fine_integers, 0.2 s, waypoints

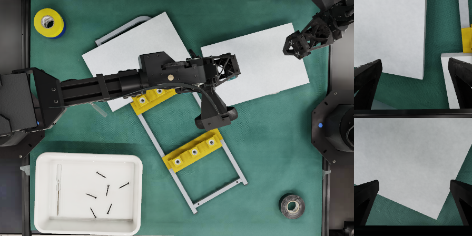R 210 -294 114, -13 28 -95, 51 -81 -31, 70. L 130 -74 113, 9 -24 -97, -30 92 -26, 70. Camera 33 20 884, -2 -2 -100, 2 -100 2
20974,-29450,11371,-27232,-7786,759,7020,13038,-7412,11278,-4868,30237,-3984,7020

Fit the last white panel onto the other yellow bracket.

21042,-31075,8817,-27794,-4873,547,6972,12635,-9099,8516,-4419,30247,-4222,7020
